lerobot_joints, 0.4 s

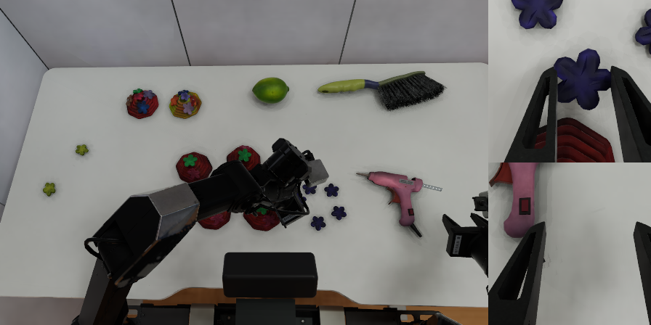R joints -28 58 -31 19 23 -21, 205 -363 115, 74 2 -67, 3 -100 0, 49. L joints -54 121 -90 27 -5 12, 267 -67 49, 20 -47 -86, -92 -38 0, 30. Camera -13 -1 846, 42 6 -91, 2 -100 -5
{"right_j1.pos": -27.8, "right_j2.pos": 57.7, "right_j3.pos": -31.4, "right_j4.pos": 19.0, "right_j5.pos": 23.2, "right_j6.pos": -20.5, "right_grip.pos": 51, "left_j1.pos": -54.2, "left_j2.pos": 121.5, "left_j3.pos": -90.5, "left_j4.pos": 26.9, "left_j5.pos": -4.7, "left_j6.pos": 11.7, "left_grip.pos": 31}

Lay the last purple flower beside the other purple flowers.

{"right_j1.pos": -27.8, "right_j2.pos": 57.7, "right_j3.pos": -31.4, "right_j4.pos": 19.0, "right_j5.pos": 23.2, "right_j6.pos": -20.5, "right_grip.pos": 52, "left_j1.pos": -54.5, "left_j2.pos": 123.8, "left_j3.pos": -88.0, "left_j4.pos": 22.7, "left_j5.pos": -5.7, "left_j6.pos": 14.2, "left_grip.pos": 10}
